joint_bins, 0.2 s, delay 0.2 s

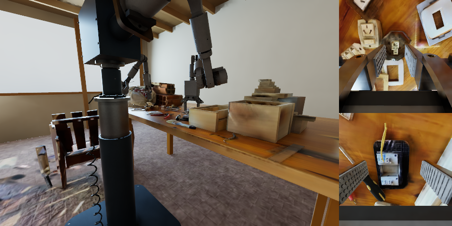R joints -52 103 80 -91 14 121 26, 412 -115 50, 0 0 -100, 19 -98 0, 81. L joints 45 88 -79 -111 -42 134 -7, 384 332 118, 6 -7 -100, -76 -65 0, 33. Camera -275 -659 200, 66 73 -18, 74 -67 0

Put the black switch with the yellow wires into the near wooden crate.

124 128 124 131 128 120 125 255 128 128 128 128 128 128 128 108
